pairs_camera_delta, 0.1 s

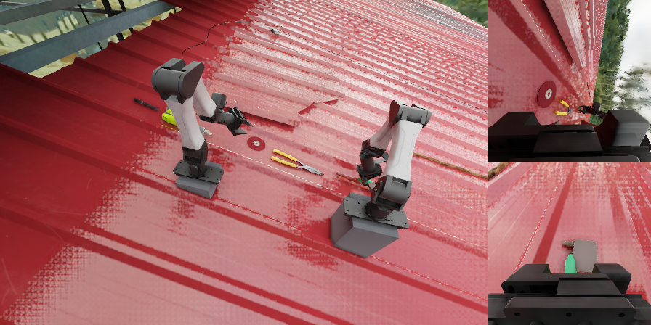R 647 95 1064, 51 62 59, -9 72 -69, 23. L 19 -161 930, 69 1 72, 56 -65 -52, 46. Camera 717, 0 -66 -75

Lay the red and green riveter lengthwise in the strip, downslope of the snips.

R: position x=+2 y=+17 z=-8 rotation rx=-3.6 ry=+3.7 rz=-1.8 grip=-23 | L: position x=+0 y=+0 z=+0 grip=-1
